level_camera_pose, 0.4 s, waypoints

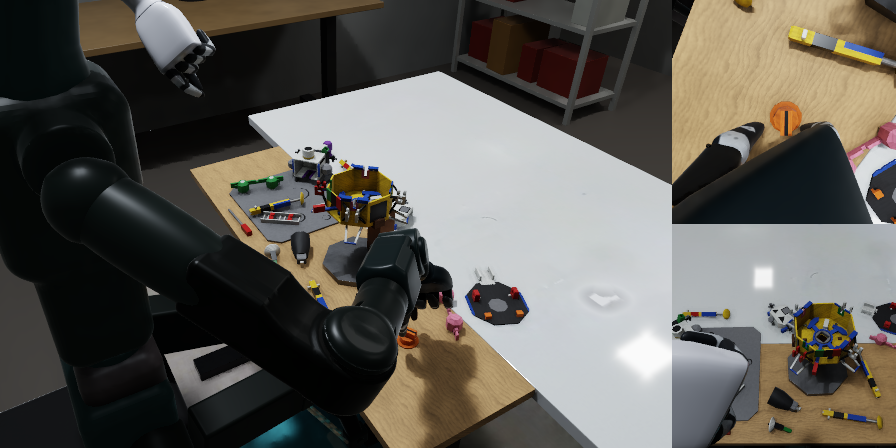R 123 704 677, -12 99 8, 51 -1 86, 34, tips -29 53 215, -22 103 208, -28 67 143, -46 80 131, -69 90 130. L -238 374 914, 37 92 11, 30 -1 -95, 20, tips 8 74 218, 2 115 213, 16 74 153, 34 84 140, 58 94 142. Camera 747, 0 58 81, 100 1 0
R531676419488599508551499586034t500500500i500500500m500500500r500500500l500500500 L441594479537592511530499405020t500500500i500500500m500500500r500500500l500500500

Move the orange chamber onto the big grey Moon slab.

R531678420489599508549499587031 L441593479537592511530499405027t500501500i500499500
